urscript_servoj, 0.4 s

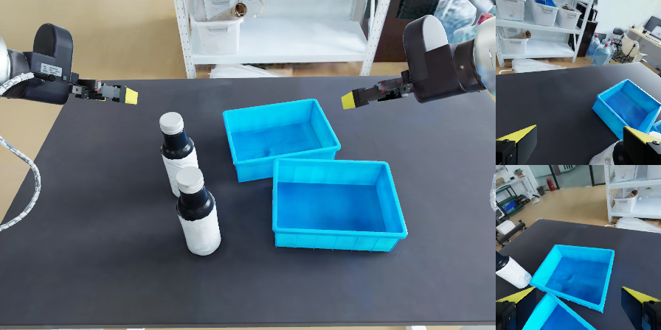R joints 47 -29 -34 130 -16 91 -1, 646 -166 221, 50 54 -68, 52 -81 -27, 85. L joints 23 -23 -12 116 13 81 37, 684 275 210, 55 -53 -65, -48 -83 28, 85. Camera 176 31 589, 66 1 -75, -1 -100 -2
servoj([0.8121, -0.5115, -0.5909, 2.2636, -0.2712, 1.5876, -0.0220]) # right
rq_move(0) # right
servoj([0.4075, -0.4066, -0.2131, 2.0282, 0.2341, 1.4154, 0.6385]) # left
rq_move(0) # left

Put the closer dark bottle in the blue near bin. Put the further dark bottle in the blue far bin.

servoj([1.0375, -0.6057, -0.6276, 2.3356, -0.3093, 1.5603, 0.0093]) # right
servoj([0.4564, -0.3510, -0.3001, 2.0810, 0.2529, 1.3115, 0.8365]) # left
